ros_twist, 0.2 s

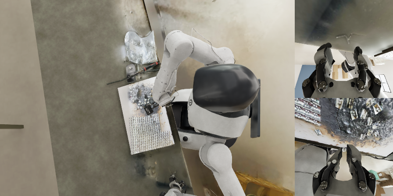R 274 -37 79, 0 0 -100, 60 -80 0, 11. L 109 460 55, -17 -27 -95, 76 -65 5, 53. Camera 326 157 1356, 3 -16 -99, -99 -12 -1

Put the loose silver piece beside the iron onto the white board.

right_twist: {linear: {x: -0.048, y: 0.103, z: -0.019}, angular: {x: 0.01, y: -0.04, z: 0.60}}
right_gripper: {position: 0.008}
left_twist: {linear: {x: -0.006, y: -0.006, z: -0.019}, angular: {x: -0.12, y: 0.15, z: 0.29}}
left_gripper: {position: 0.052}
